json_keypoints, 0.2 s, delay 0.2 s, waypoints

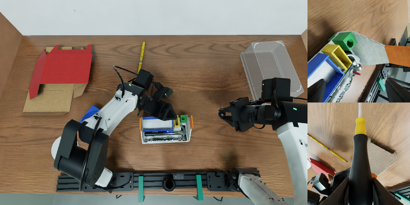R 235 -189 196, 29 49 -82, -85 -26 -46, 25. L 254 3 121, -17 -73 -66, -42 -55 72, 70. Camera 32 53 820, 37 2 -93, 0 -100 -2
{"right": {"points": [199.6, -248.3, 294.2, 254.3, -183.3, 206.4, 215.6, -194.9, 185.5]}, "left": {"points": [274.3, 90.5, 200.1, 235.0, -22.1, 153.3, 272.3, 27.5, 88.6]}}

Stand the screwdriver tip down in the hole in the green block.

{"right": {"points": [258.9, -176.3, 332.8, 270.1, -83.7, 256.7, 250.1, -84.6, 255.3]}, "left": {"points": [275.9, 90.8, 200.3, 235.6, -21.7, 153.9, 273.7, 27.7, 88.7]}}
